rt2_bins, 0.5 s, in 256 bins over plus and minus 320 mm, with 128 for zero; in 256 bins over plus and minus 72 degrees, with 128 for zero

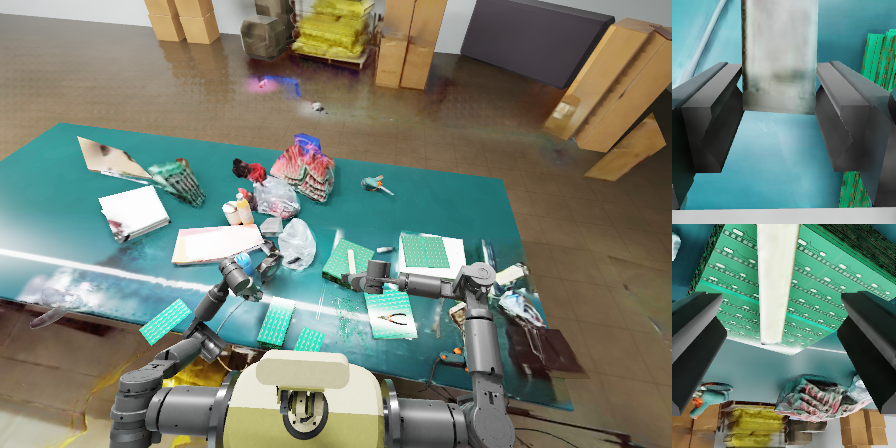R 545 -128 166, 60 12 -79, -19 98 0, 55. L 445 313 92, 13 0 -99, -7 -100 -1, 34. Camera -65 -49 1236, 64 1 -77, 5 -100 2

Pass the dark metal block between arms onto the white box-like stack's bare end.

0 128 128 128 128 128 128 69 123 93 140 126 129 69 255
